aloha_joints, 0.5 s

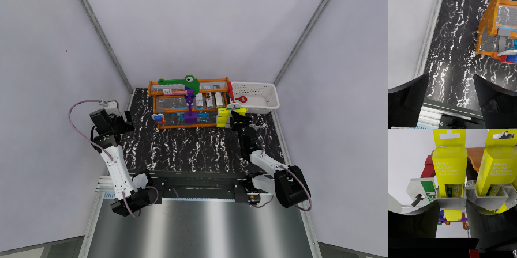R joints 20 67 22 44 16 90, 361 -186 242, 100 7 -1, -1 0 -100, 47. L joints 27 55 70 -51 12 9, 247 401 297, 80 18 -57, 23 -97 0, 84. Camera -152 17 975, 49 2 -87, 3 -100 -1
[0.474, 0.964, 1.223, -0.888, 0.210, 0.150, 0.99, 0.350, 1.163, 0.386, 0.775, 0.285, 1.568, 0.55]

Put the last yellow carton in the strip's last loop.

[0.474, 0.964, 1.223, -0.888, 0.210, 0.150, 1.00, 0.353, 1.208, 0.350, 0.781, 0.288, 1.560, 0.73]
